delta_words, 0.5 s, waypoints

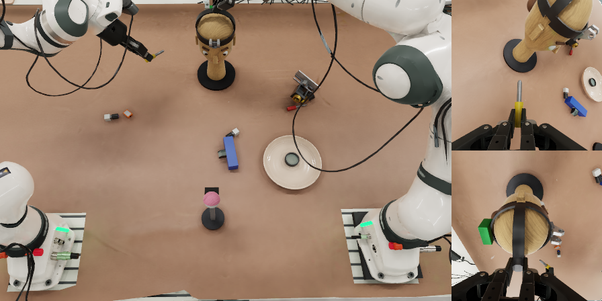R -17 736 818, -49 87 1, -3 0 -100, 18. L -243 858 727, 57 82 1, 64 -44 -63, 13. Camera 1072, 1 91 42, 100 -1 0

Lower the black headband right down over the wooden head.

R left 3 down 22 away 1 ccw 1 tipleft 1 close 18 L down 1 near 1 tipaway 0 close 12
